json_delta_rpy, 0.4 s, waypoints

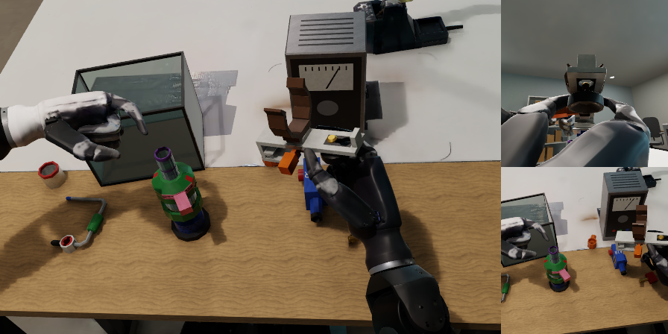R 415 -118 256, 23 66 71, 96 -29 -3, 31, tips -19 74 181, -21 130 190, -26 87 129, -44 91 126, -64 96 121. L 412 124 241, -48 -87 -13, 87 -49 3, 39, tips 10 93 158, 9 160 163, 19 114 109, 37 109 105, 54 114 103. Camera 12 -189 710, 60 23 -76, 19 -97 -14

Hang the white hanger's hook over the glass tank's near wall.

{"right": {"position": {"x": 14.9, "y": -34.3, "z": 1.0}, "rotation": {"roll": -0.3, "pitch": -0.5, "yaw": -0.8}, "grip": 0.00, "index": {"index_x": 0.0, "index_y": -0.1, "index_z": 0.0}}, "left": {"position": {"x": 21.5, "y": -1.7, "z": -24.8}, "rotation": {"roll": 9.0, "pitch": -4.7, "yaw": -5.2}, "grip": 0.56, "thumb": {"thumb_x": 0.0, "thumb_y": 0.2, "thumb_z": 0.0}, "index": {"index_x": 0.0, "index_y": -0.8, "index_z": -0.1}, "ring": {"ring_x": 0.0, "ring_y": 0.0, "ring_z": -0.1}}}
